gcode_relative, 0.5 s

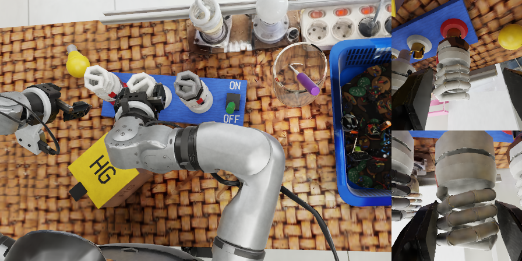R 326 31 156, 69 12 -71, -9 99 8, 52. L 309 172 156, 35 -19 -92, 48 88 0, 68. Camera 145 -202 853, 15 19 -97, 4 -98 -18

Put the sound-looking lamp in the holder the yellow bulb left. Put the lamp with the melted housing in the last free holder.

T1 G91 G1 X7.2 Y3.6 Z-3.0 A-2.4 B-1.6 C0.1 S39.5
T2 G91 G1 X0.0 Y0.0 Z0.0 A0.0 B0.0 C0.0 S69.4
